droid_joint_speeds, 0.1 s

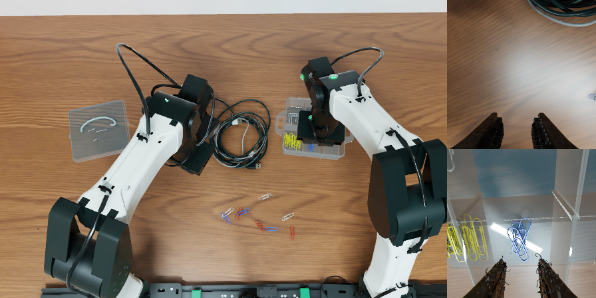R joints 15 118 86 -60 -1 22, 364 -159 43, -4 -1 -100, -14 -99 1, 17. L joints -23 100 78 -68 1 8, 289 134 113, -2 0 -100, -48 -88 0, 17. Camera 41 30 897, 34 3 -94, 1 -100 -3

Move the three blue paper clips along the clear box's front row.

[0.00, 0.05, -0.09, 0.14, 0.00, 0.00, 0.79, 0.00, 0.00, 0.00, 0.00, 0.00, 0.00, 0.79]
